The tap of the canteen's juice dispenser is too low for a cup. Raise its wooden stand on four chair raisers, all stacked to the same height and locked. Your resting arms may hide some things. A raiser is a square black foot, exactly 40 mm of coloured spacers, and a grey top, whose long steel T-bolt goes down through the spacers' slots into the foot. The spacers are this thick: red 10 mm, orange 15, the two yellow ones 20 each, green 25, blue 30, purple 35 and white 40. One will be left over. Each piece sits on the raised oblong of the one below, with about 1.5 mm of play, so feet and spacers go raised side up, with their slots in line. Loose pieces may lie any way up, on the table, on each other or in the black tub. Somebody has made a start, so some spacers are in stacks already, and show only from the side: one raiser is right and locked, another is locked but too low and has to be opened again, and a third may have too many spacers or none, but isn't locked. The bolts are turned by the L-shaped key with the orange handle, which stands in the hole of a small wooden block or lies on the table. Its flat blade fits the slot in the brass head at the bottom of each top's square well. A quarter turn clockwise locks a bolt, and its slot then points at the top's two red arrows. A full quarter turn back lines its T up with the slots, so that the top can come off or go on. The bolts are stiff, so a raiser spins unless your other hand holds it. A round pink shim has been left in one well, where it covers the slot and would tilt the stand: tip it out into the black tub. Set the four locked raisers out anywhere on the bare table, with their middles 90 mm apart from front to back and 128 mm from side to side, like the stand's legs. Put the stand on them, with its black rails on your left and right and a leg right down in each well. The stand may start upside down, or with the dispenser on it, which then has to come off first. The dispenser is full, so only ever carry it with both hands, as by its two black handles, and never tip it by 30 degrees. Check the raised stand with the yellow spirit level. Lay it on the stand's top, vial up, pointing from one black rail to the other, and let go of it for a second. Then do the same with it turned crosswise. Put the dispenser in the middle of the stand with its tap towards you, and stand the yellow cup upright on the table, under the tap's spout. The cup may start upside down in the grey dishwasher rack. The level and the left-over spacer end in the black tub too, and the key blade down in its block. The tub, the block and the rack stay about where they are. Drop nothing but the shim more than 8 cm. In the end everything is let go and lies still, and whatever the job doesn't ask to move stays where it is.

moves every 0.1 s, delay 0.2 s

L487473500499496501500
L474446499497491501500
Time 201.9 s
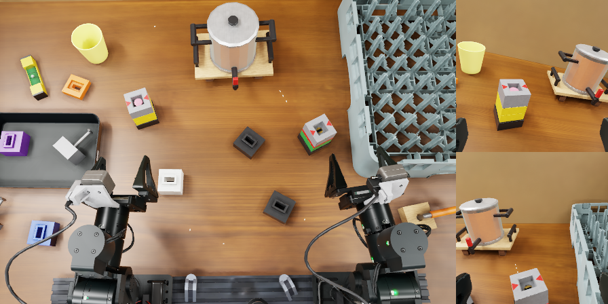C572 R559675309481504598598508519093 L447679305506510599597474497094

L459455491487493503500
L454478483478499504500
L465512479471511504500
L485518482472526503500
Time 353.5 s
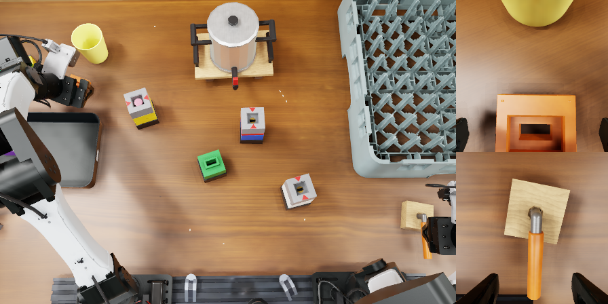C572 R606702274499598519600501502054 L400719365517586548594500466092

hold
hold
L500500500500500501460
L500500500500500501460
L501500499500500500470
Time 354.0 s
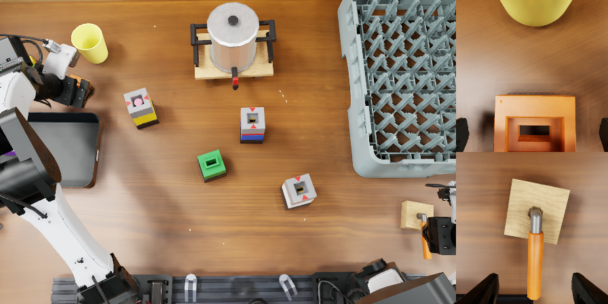C572 R606702274499598519600501502054 L400719365517586548594500466072

L501500499500500500489
L501500499500500500490
L501500499500500500491
L501500498500500500491
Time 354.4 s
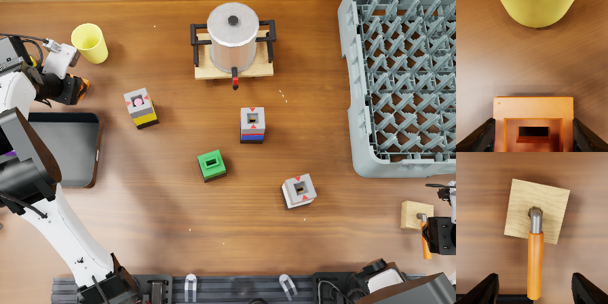C572 R606702274499598519600501502054 L400719365516586548594501466052

hold
L501500498
L502500498
L501500498
L501500498
L501500498
L501500498
L501500498
L501500498
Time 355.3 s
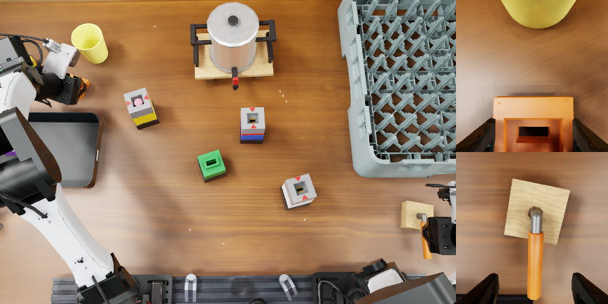C572 R606702274499598519600501502054 L400719365516586548594501466052

L501500498
hold
hold
hold
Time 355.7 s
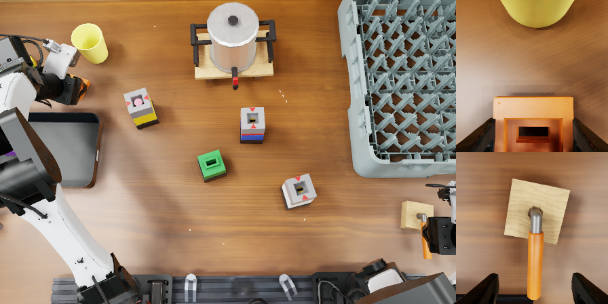C572 R606702274499598519600501502054 L400719365516586548594501466052

R505472504502500496524 L499482502501500501490
R510445507503499493524 L498464506503500502490
R497434514509494496511 L505447503504501499490
R477439516513489502500 L510433505506501498490
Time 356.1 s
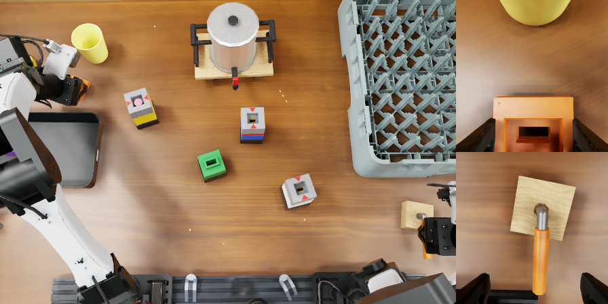C572 R606693274499598519600501502077 L402719362519588543594497466052

R449466520517481513500 L527424498506500491490
R438483526522476517500 L543423491505499484490
R433489530525474519500 L554428485503499478490
R429489531527473521500 L559435480500498474490
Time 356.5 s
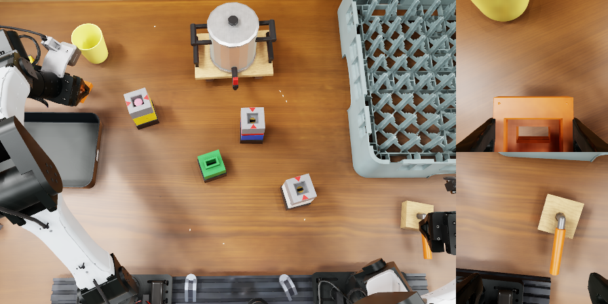C572 R594682277486595529598510516077 L410704357526588540593488467052

R429486531528473522500 L560442476498498472490
R429484530528474523500 L561444475497498471490
R428483527528475524500 L562443474497497471490
R428482525527477525500 L564442473496497471490
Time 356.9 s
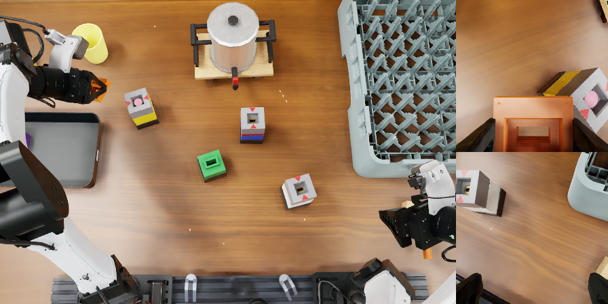C572 R572680285456580540585522547077 L429688347547581535588462470052

R428481522525478527500 L567446468494497469490
R428481517520479529500 L569452465493497467490
R429484515514480532500 L572465460491497465490
R431487512508481533500 L575475457489497464490
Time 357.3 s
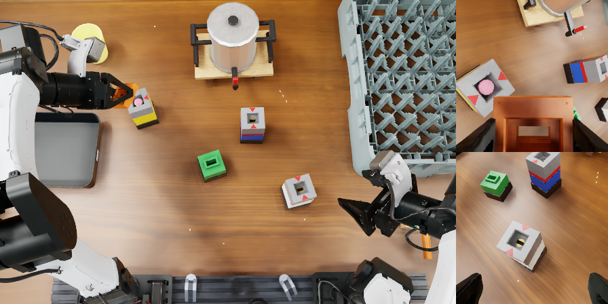C572 R551677294431557545562514577077 L450674336567568530574437476052

R433490510500481533500 L575482457487497463490
R436494508494481531500 L574486454484497461490
R446493509492483526500 L572486456480497461490
R455498510488485521500 L569486455473498460490
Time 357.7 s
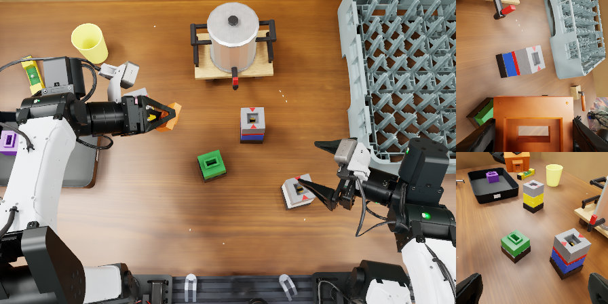C572 R527669305408518535535495594077 L478673322587540530547415476052

R469490507492489516500 L559486464467498464490
R479483503497492512500 L552490473465497468490
R489489498495495507500 L539483486469496473490
R494498497493497504500 L524478500473493478490
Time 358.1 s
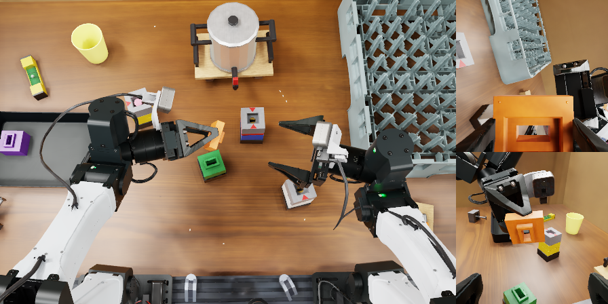C572 R517663309403501524524494597077 L498667311596509525514403479052

R496501497494498502500 L509486512479491487490
R496501497496498501500 L502495514485493493490
R496502497497498501500 L499499512491495497490
R496502497497499500500 L499499510496496499490
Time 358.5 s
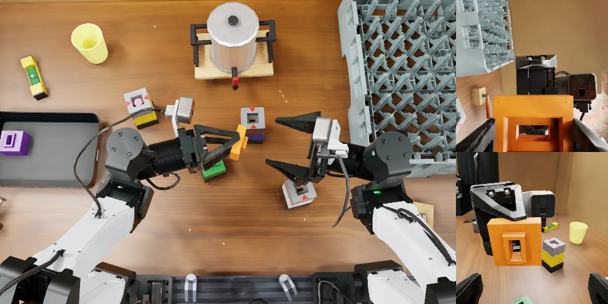C572 R517662309403500524524498597077 L503663310596500528501400497052

R498502498 L500498508499497499490
R499501499 L500497508
L500497506
L500496505
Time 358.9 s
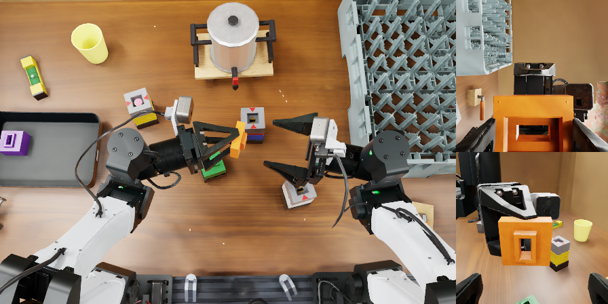C572 R516663309403500522522501597077 L502664311595500530500400502052

L500495503
L500495503
L500495502
L501495502
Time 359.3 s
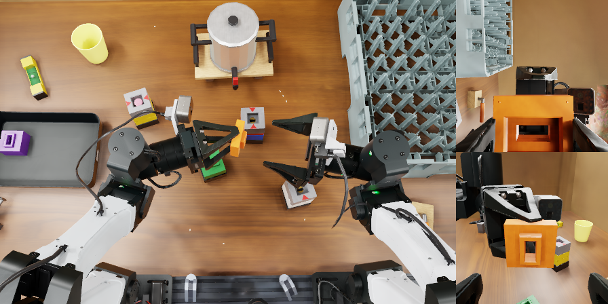C572 R516663308402500522522500598077 L502664312595500531500400502052

L500495502
L500496502
hold
hold
